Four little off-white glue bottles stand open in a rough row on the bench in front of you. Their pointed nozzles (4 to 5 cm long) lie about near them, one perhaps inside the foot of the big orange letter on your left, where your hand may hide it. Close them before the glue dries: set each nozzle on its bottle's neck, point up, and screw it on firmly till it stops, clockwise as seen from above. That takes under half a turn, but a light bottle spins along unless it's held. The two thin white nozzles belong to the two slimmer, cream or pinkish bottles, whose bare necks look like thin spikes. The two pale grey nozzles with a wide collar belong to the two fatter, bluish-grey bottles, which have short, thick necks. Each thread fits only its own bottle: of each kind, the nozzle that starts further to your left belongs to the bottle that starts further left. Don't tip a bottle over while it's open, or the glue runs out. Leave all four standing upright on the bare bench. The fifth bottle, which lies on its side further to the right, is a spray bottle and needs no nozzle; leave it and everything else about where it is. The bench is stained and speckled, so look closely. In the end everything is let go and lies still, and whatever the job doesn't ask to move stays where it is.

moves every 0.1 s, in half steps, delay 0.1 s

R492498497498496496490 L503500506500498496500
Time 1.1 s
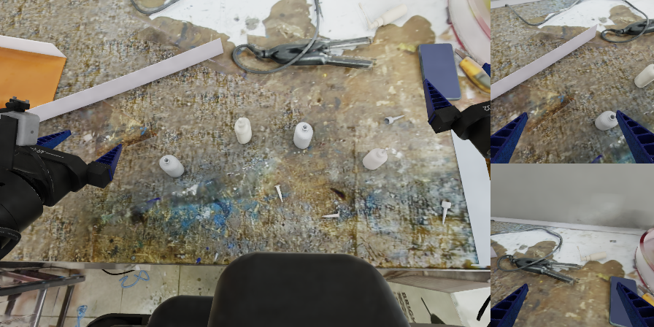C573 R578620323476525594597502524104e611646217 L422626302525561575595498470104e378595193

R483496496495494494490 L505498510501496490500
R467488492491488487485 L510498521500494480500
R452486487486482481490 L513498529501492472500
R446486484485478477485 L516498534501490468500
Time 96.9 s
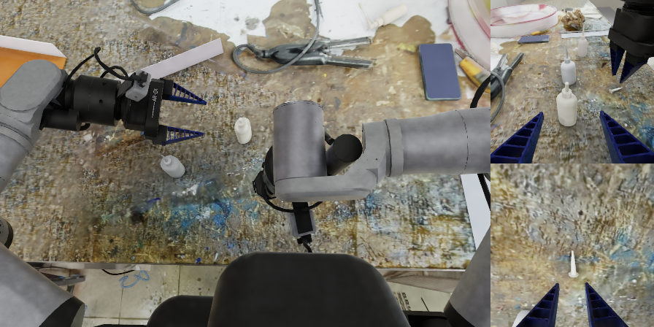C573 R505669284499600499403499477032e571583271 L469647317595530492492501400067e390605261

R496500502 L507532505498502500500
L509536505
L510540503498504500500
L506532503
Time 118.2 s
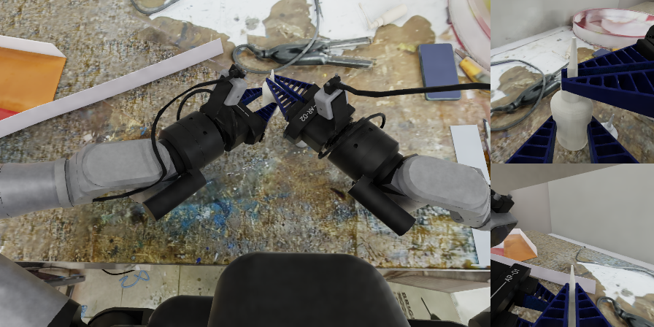C573 R500621326430497571571499570009e610620248 L504637325571531563567496426033e396588261

R499498510500512500491 L499500512500488498490
R499500510500512500491 L499500512498488498490
R501500508500510500491 L497500510498488500490
R500498504 L499500506500492500490
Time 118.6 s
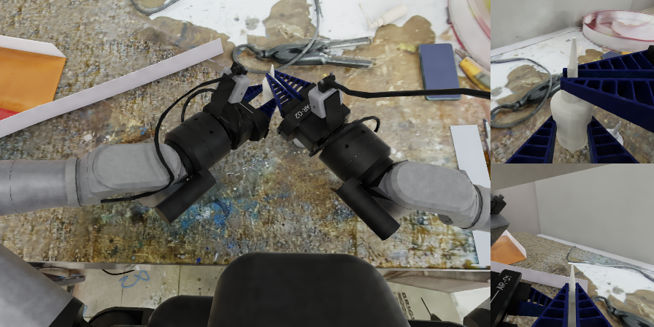C573 R500621328437497577577500563010e608622251 L504637328566531568573495432033e398587263

hold
hold
hold
hold
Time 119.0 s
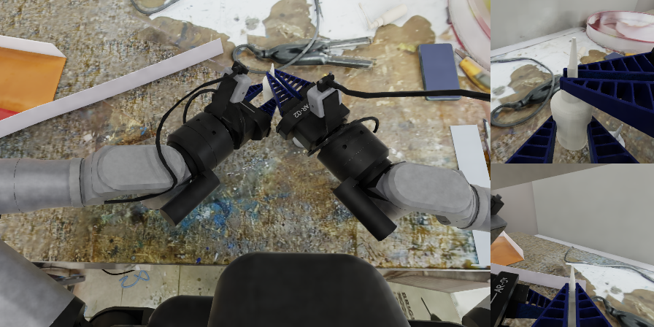C573 R500621329438497578578500562010e607623252 L504636328565531570574495433033e399587264

R498498500502500500519
R498496500502500500519
R500498500500500500514
hold
R507500493
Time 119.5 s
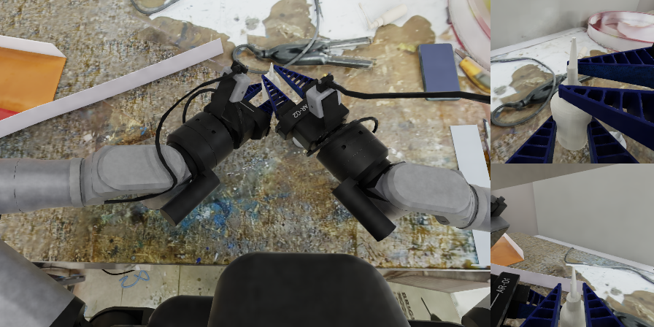C573 R500621328438497578578499563026e607622251 L503636328564531570575495434033e399587264

R515500486
R533494484 L498500498500506500490
R547486485 L496500496500510502490
R560478496 L486502498500518502490
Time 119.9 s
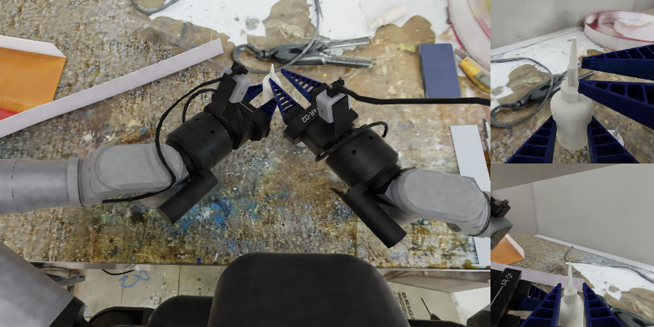C573 R505620326437497578578499563026e610620247 L503637328566531568573495432033e398588263

R563474505 L483502492500528500490
R541484508 L482502500502516500490
R527490509 L482508498502518500490
R525488507 L485512488500532500490
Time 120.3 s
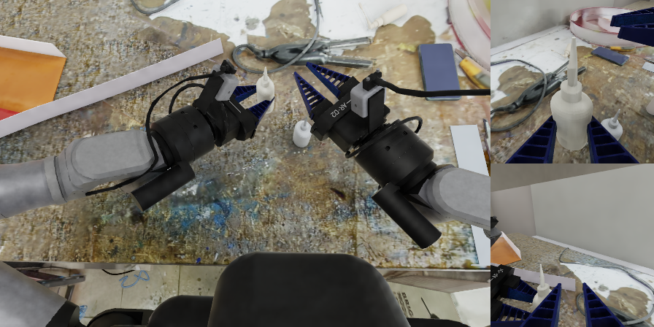C573 R514616326437497578578499563026e616612238 L501638326576531557561496421033e393589258

R521492510 L473518495500534500490
R509498505 L474520497502534500490
L474526497500534500490
L473530495500534500490
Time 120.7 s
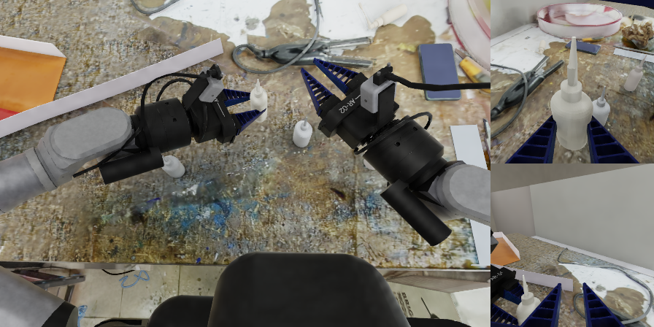C573 R516615327437497578578499563026e617610235 L497642323588532535538496408033e389595257

L475534493502534500490
L475536495502534500490
L477542494500534500490
L477546496500534500490
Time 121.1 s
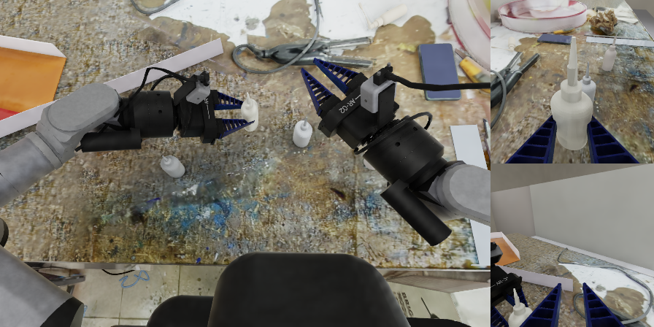C573 R516615327438497578578499562026e617610235 L492649320594531510512496401033e392602261

L479552496500530500490
L480556498500524502490
L486554500500514502490
L492546503500508500490
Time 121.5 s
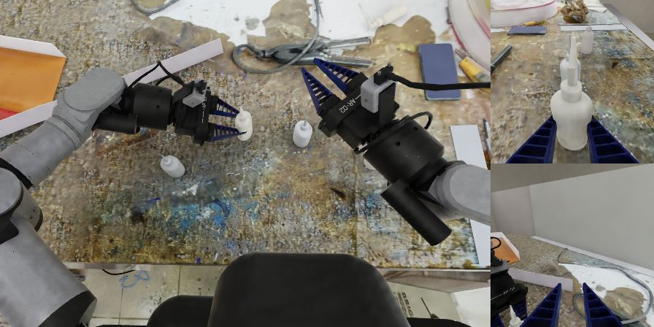C573 R517615327438497578578499562026e617610235 L488660318594532491491496400033e398610269

L496534500
L498526500
L500514500
L502508498
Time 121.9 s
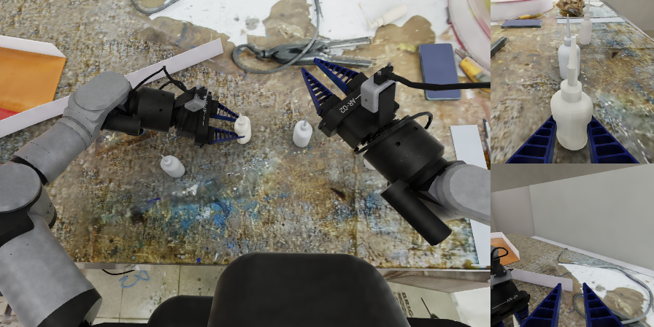C573 R517615327438497578578499562026e617610235 L488666319594532488489496401033e401614271

L502502500502500500531
L502500500502500500531
L488494501500500500526
L474490503500500500508
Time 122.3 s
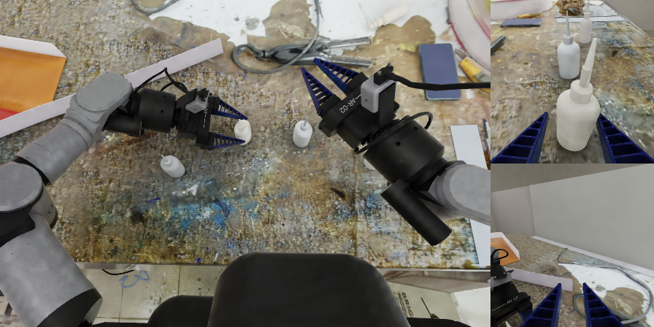C573 R517615327438497578578499562026e617610235 L488667318594532488489496401059e401615271

L454480507
L449472508
L463478510
L481474506
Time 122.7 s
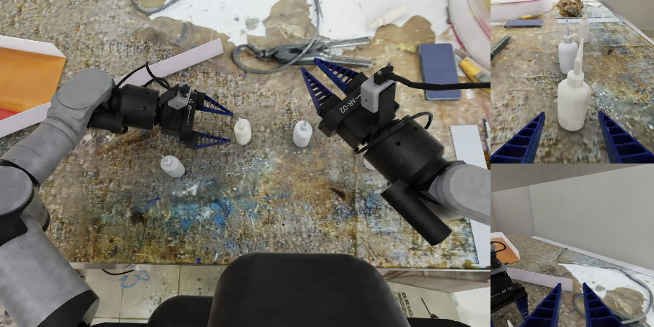C573 R517615327438497578578499562026e617610235 L479663319594532488489496401063e399613269

L488468501
L488468501
L492474501
L494478501
